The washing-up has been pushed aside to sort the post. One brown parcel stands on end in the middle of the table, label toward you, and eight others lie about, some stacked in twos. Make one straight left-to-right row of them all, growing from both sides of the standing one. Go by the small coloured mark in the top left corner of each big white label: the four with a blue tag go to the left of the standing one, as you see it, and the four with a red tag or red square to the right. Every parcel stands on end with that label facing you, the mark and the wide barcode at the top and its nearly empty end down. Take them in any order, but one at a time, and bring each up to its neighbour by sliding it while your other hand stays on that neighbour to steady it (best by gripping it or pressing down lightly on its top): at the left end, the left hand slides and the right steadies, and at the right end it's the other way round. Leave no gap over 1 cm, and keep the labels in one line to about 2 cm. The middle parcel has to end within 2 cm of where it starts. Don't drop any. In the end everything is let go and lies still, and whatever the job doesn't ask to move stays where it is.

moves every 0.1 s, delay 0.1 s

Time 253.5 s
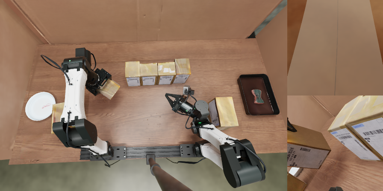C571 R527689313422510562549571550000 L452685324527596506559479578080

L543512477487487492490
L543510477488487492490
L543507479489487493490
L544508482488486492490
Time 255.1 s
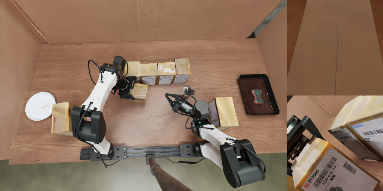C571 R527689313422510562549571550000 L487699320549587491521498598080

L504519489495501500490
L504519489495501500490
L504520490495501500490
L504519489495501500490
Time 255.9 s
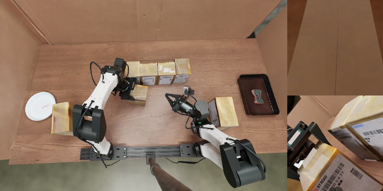C571 R527689313422510562549571550000 L487703320549587491520499598080

L504511490496502500490
L503509491497501500490
L502505495
L500504496
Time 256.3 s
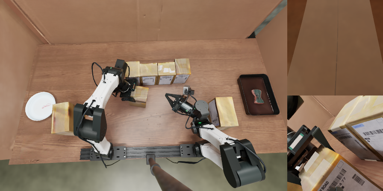C571 R527689313422510562549571550000 L488705318550586488521501598080

L499504497
L499504497
L498504497
L498503498
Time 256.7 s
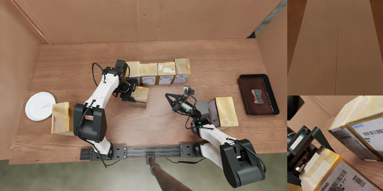C571 R527689313422510562549571550000 L489705318550585488521501598080

L498503498
L498503498
R503497499498502496540 L498503498499500502515
R507493499496504493540 L498503498499500502515
R511481502500506491540 L493489505502500501510
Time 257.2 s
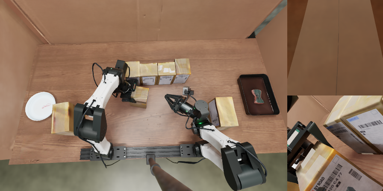C571 R528692310424519562553574542039 L489706317550586487522503598093

R512471507504507490540 L489473514505499500500
R509473508506505492540 L490470517507499500500
R514473507505506490526 L487468520509500499500
R519476504501507487510 L482468514506500499500
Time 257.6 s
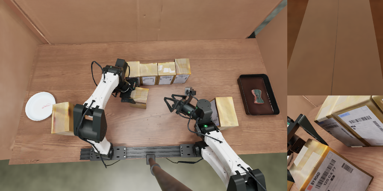C571 R531689309429529564562569537091 L488701317549586485522504597093

R527469502501509484500 L480466514506500499500
R530462501503509482500 L480466515507500499500
R533462498504509481500 L481467515507500499500
R534463496504508480500 L480467514506500499500
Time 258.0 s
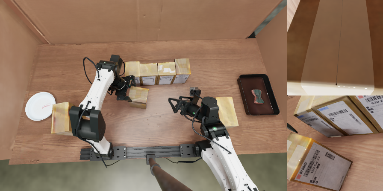C571 R540683305441548566576559525093 L483693317549586484521506597093

R535465494503508481500 L485468509511506501500
R534466492503507481500 L490471504515511503500
R534468491502507481500 L497477497519516505500
R535470490502507481500 L502477492523518506500
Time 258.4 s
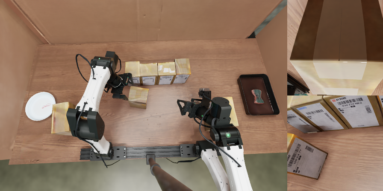C571 R551676299458561567588544516093 L479689317546588485528502596093

R537471490502507481500 L506478487525520506500
R538472490501507480500 L506485484523521506500
R539475491500507480500 L505491485522520506500
R541478492499507479500 L505493486522520506500
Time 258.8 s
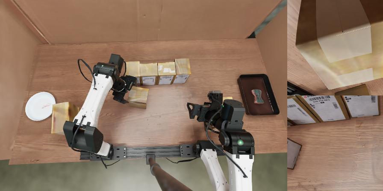C571 R562669293476569568596527506093 L484686312540592495548484586093

R542483492496507479500 L505492485522520506500
R542485492495506478500 L505492486522520505500
R543486491493506478500 L504492487522520505500
R544488490492505478500 L504493488522520504500
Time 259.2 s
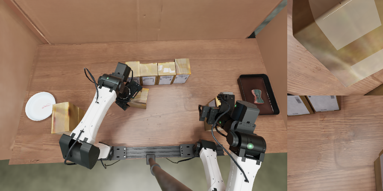C571 R575666289497577563600507496093 L488687306536593505565471570093

R544491490490505479500 L505493488522520504500
R544494489489504480500 L505494488522520503500
R539500494490503484500 L506494488522520503500
R533506499492501488500 L506495488522520503500
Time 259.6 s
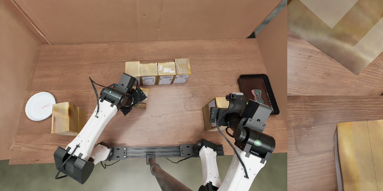C571 R588666285517583553599487489093 L491688301536592516579461548093

R523510505495500492500 L507495488522521503500
R516515509497499496500 L507495488522521503500
R509515505497500499500 L508496488521520502500
R505510502497500500500 L508496488521520502500
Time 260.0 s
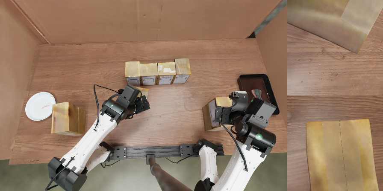C571 R594669287522583551597480490093 L495690295540588525587455521093

R503504501 L508497489522520502500
R503502501 L508497489522520501500
R503502501 L508497490522520501500
R503502501 L509497492522520501500
